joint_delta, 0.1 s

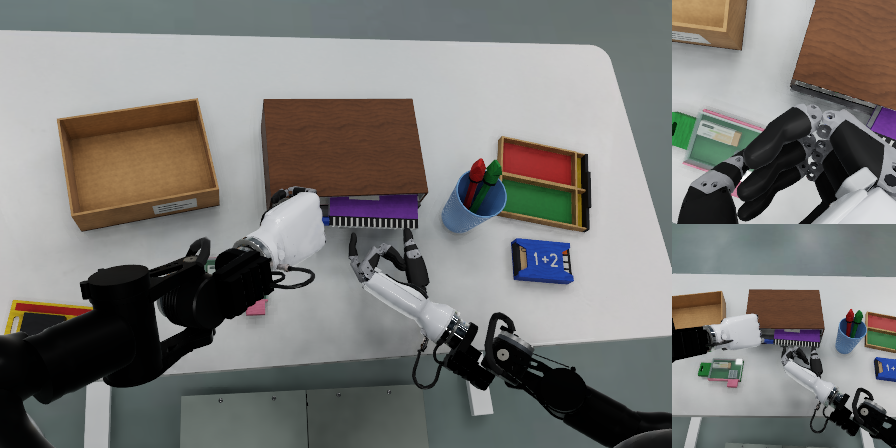R joints 25 -14 26 74 113 1 -22, 433 -23 71, 91 6 -41, -7 100 0, 73, tips -45 107 189, -41 194 200, -49 123 148, -68 130 138, -87 137 128. L joints -67 40 5 -97 143 -5 5, 421 133 99, 24 9 -97, 35 -94 0, 39, tips 36 108 189, 38 182 200, 43 125 148, 65 130 140, 85 134 133. Camera 136 203 911, 34 -17 -92, -4 -99 17

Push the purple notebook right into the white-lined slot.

R507506501487501494497505t500500500i500500500 L500500500500500500500506t500500500i500499500
